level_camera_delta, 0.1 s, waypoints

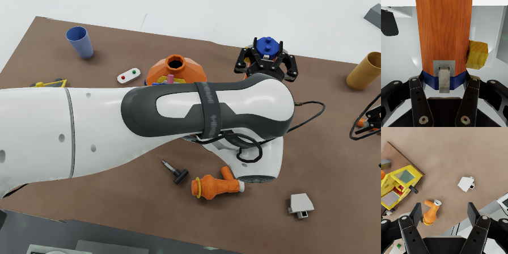R 375 462 193, -23 97 12, 49 22 -85, 75. L 193 437 455, 20 0 98, -98 0 20, 59. Camera 763, 1 89 46, 100 -1 0

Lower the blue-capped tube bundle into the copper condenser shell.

R500500500500499500501 L502503502503501500460
